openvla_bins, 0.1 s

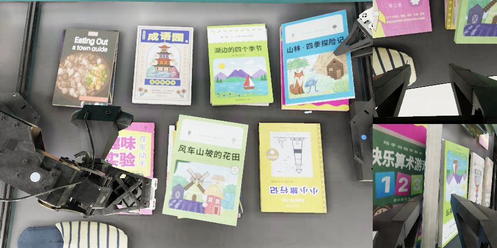R 361 -162 783, -75 58 33, -51 -17 -84, 25. L -110 119 586, 16 23 96, 99 3 -17, 37. Camera 809, -2 -25 -97

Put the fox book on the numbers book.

128 129 130 136 129 125 130 132 129 128 130 130 138 149
